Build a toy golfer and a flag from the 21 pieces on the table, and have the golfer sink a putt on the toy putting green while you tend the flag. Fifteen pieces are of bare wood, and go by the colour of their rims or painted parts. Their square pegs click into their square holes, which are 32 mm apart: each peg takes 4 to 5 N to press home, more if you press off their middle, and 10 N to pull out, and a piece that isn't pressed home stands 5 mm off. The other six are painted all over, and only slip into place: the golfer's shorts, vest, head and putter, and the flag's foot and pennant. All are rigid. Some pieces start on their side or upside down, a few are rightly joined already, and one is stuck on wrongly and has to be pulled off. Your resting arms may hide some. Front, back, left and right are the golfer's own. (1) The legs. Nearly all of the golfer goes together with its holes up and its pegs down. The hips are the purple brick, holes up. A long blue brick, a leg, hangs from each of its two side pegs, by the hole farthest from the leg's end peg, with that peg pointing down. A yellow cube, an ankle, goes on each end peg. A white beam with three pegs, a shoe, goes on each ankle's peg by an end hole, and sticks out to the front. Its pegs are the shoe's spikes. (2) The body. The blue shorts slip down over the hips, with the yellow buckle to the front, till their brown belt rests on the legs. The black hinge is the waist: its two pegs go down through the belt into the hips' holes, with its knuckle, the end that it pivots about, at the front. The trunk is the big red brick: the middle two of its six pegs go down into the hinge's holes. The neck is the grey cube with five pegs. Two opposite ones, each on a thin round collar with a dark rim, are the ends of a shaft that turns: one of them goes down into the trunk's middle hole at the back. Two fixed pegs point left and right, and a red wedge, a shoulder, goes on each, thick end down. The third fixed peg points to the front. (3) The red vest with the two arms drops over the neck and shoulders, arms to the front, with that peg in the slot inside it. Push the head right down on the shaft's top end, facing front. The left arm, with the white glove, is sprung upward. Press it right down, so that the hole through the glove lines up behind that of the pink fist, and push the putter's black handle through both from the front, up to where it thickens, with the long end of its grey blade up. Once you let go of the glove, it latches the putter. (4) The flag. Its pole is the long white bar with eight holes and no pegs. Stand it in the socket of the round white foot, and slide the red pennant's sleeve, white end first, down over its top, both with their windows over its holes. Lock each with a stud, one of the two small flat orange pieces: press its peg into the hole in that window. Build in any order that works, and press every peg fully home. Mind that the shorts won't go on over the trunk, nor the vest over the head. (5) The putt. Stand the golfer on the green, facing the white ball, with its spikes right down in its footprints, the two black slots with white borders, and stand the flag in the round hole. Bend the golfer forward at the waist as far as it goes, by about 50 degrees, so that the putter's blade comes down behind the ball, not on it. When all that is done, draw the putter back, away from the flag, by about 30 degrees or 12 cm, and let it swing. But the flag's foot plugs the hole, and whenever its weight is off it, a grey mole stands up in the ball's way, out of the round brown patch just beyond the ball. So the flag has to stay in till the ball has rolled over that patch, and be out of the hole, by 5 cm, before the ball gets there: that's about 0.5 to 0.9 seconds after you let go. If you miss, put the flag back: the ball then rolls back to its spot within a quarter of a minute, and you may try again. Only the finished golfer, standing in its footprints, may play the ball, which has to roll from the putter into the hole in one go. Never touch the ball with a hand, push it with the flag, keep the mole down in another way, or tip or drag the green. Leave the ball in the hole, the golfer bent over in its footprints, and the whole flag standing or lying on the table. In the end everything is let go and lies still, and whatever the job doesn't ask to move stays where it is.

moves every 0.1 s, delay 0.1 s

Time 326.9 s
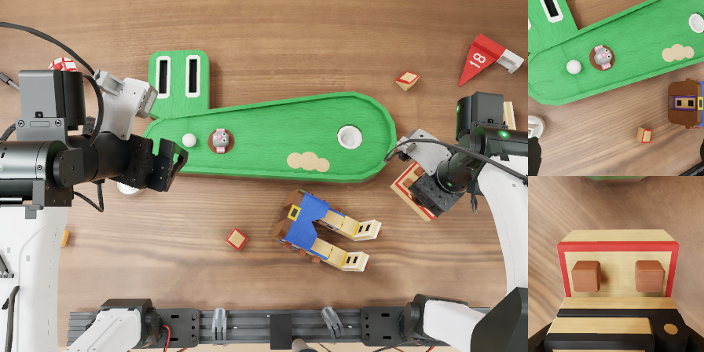C573 R574698306493600506570501571063 L460656310539584539590473466099

R471453513514489514490 L508497504492494489500
R469452512514488515490 L508497504492493488500
R470454511514488515490 L508496504493493489500
R467453511515487516490 L508496503492493488500
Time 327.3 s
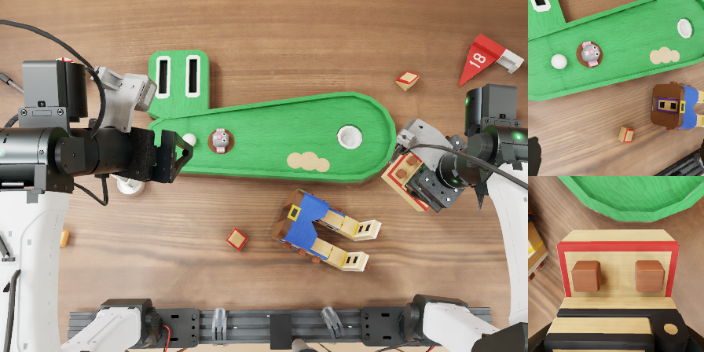C573 R567686309481597517565500576063 L462657311544583534589463474099

R465453509516487517490 L508496504491493488500
R468459508514488515490 L507496504492494489500
R465466507514487517490 L508496505491493488500
R462474507514486518490 L509495505490492487500
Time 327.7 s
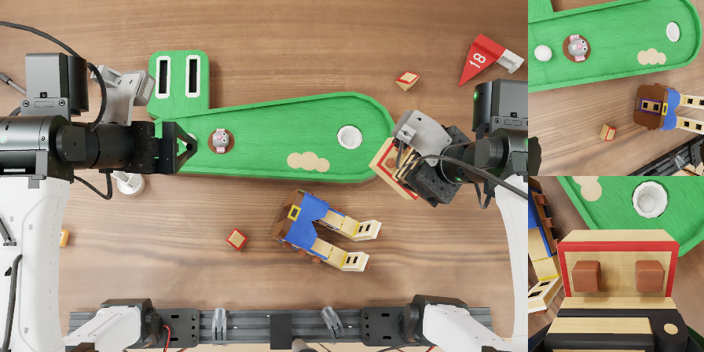C573 R560678310468591524558499581063 L464657311550581530587453483099

R458475508517485520490 L510494505489492486500
R456477506517484522490 L510494505488491486500
R455480503515484523490 L510494506488491486500
R455480503514483523490 L510494507487491486500
